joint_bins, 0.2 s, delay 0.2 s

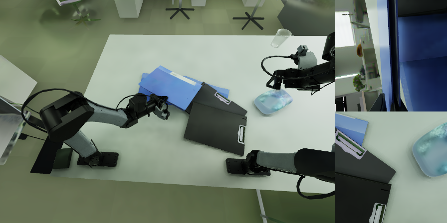R joints -14 78 98 -84 -6 -11, 276 -424 303, 45 0 -89, -2 -100 -1, 98. L joints -47 101 35 49 0 90, 315 42 113, 66 -70 -28, -19 20 -96, 7. Camera -85 -1 727, 46 4 -89, 5 -100 -2

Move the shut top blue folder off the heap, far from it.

128 128 128 128 128 128 255 129 128 128 128 130 129 0
